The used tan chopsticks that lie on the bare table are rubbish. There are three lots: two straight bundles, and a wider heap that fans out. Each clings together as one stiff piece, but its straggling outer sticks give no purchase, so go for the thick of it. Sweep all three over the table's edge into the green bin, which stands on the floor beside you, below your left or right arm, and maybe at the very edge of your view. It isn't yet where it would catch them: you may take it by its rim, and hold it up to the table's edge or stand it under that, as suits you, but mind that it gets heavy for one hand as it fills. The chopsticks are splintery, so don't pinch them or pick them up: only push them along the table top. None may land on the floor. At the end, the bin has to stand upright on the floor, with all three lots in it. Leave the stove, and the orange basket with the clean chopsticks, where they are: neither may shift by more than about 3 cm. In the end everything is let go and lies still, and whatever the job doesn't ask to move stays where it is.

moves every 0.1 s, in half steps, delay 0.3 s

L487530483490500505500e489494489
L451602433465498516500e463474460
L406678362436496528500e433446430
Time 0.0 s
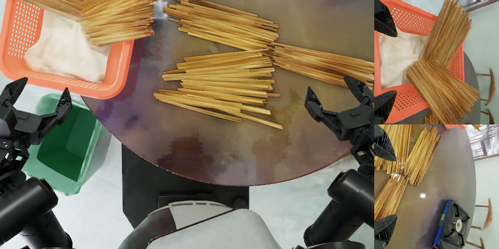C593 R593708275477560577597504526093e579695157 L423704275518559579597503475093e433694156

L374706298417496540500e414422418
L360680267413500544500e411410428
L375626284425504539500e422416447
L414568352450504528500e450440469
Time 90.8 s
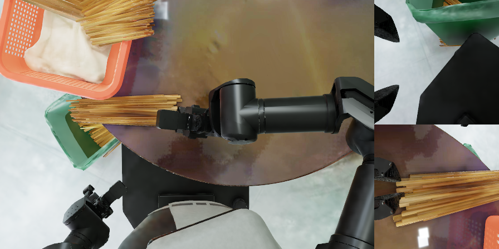C593 R499755247464593504512501599019e594655244 L425821171490599497563504422076e417680142

R494498506
R494498506
R494496506
R494496506
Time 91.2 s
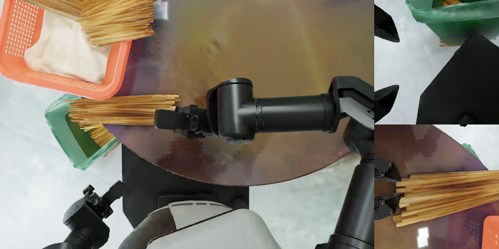C593 R498755247463593504512501599019e593655244 L425821171490599497563504422076e417680142

R494496506
R494496506
R494496506
R496498506
R498498504
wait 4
R485498513502498504500
R469498522502496506500
R457500521
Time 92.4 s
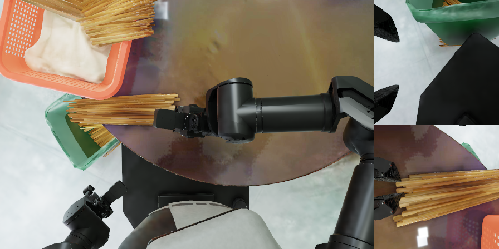C593 R498754248463593504512500599019e592655244 L425821171490599497563504422076e417680142

R455502513500498502500
R449500510498498504500
R448502508498498506500
R448502508
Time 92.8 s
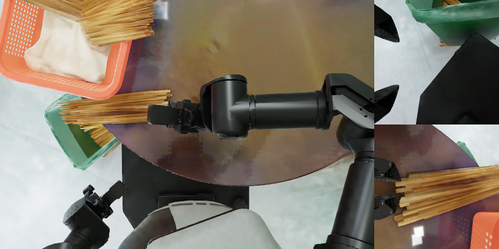C593 R491754252461592505511499599019e588656246 L425821171490599497563504422076e417680142

R448502506500498504500
R446500506
R448500506500498504500
R448500506500496504500
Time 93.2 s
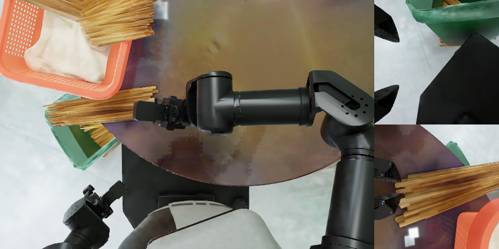C593 R481754254458591504509500600019e580657247 L425821171490599497563504422076e417680142

R448502508500498504500
R462494505500498504500
R478486502
R512472499500498502505
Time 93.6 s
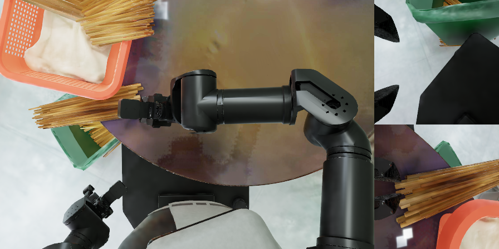C593 R471754255455589504508499600019e573658248 L425821171490599497563504422076e417680142

R538458495500500502505e550492501
R558456496500500500511e562488498
R553456490498500500509
R557462490500500498519
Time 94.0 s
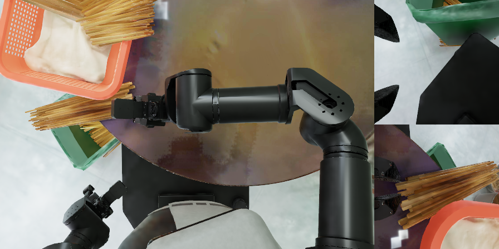C593 R469750255453588503506500600021e572657248 L425821171490599497563504422076e417680142

R560464496502500498516
R562468494500500496528
R564470496500500496521
R538482497502500498514
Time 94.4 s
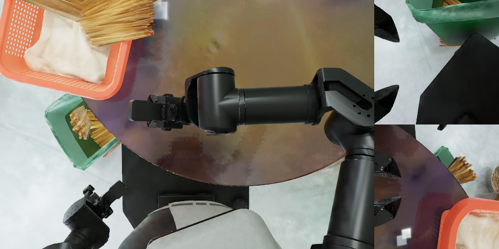C593 R480742254454589503507500600036e584653248 L425821171490599497563504422076e417680142

R536486498502500498522
R538484493500500496518
R542486497500500496513
R524490498500500498505
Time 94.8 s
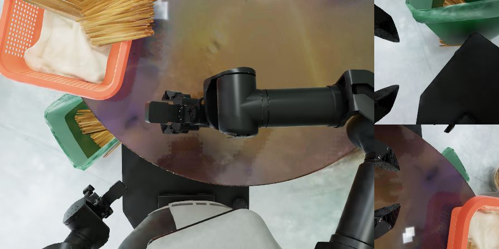C593 R490737253455589504507499600061e593649246 L425821171490599497563504422076e417680142

R522492498500500498516
R520492497500500498516
R520492499500500498513
R518494497500498498506
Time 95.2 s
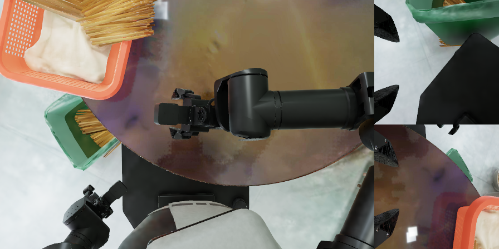C593 R496734252457590503507500600077e598647245 L425821171490599497563504422076e417680142

R516494499
R514496499
R514498499
R514498497
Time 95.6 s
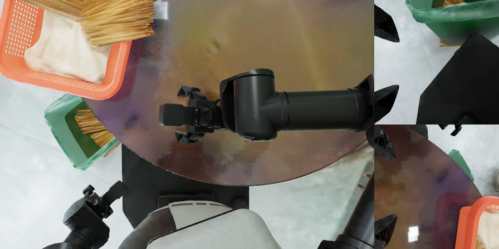C593 R499733252457590503507500600092e600645244 L425821171490599497563504422076e417680142

R514498497
R510500497
R506502498
R504502498
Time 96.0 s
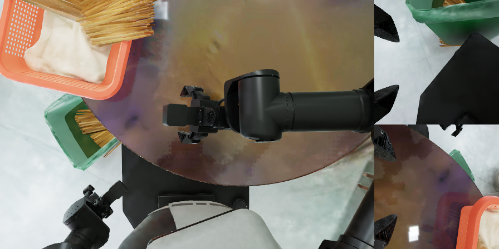C593 R501732252457590503506499600092e602644244 L425821171490599497563504422076e417680142

R504502498
R504502498
R504502498
hold
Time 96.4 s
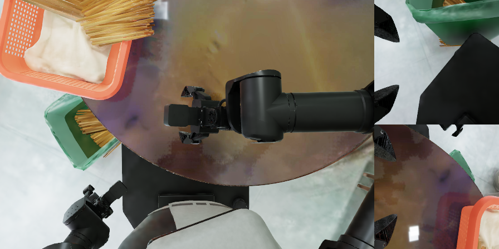C593 R501731251457590503506499600092e603644244 L425821171490599497563504422076e417680142

hold
hold
hold
hold
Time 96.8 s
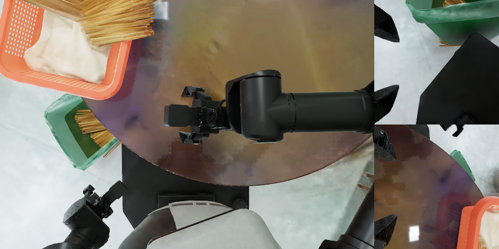C593 R502732251458590503506499600092e603644244 L425821171490599497563504422076e417680142

hold
hold
hold
hold
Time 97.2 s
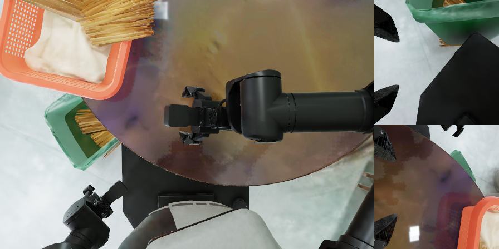C593 R502732251458591503506499600092e603644244 L425821171490599497563504422076e417680142

hold
hold
hold
hold
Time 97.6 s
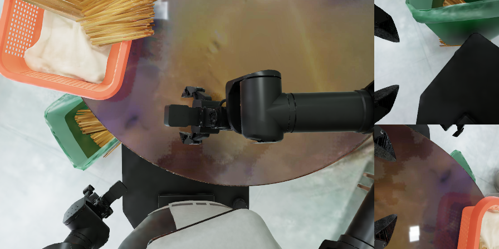C593 R502732251458591503506500600092e603644244 L425821171490599497563504422076e417680142

done
